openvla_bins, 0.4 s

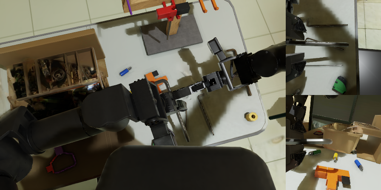R 100 3 732, -91 34 23, 22 -8 97, 11. L 99 54 709, 39 16 91, -88 36 31, 28. Camera 780, 0 -23 -97

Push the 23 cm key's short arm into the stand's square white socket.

139 118 125 147 139 142 0 122 126 122 120 129 114 209
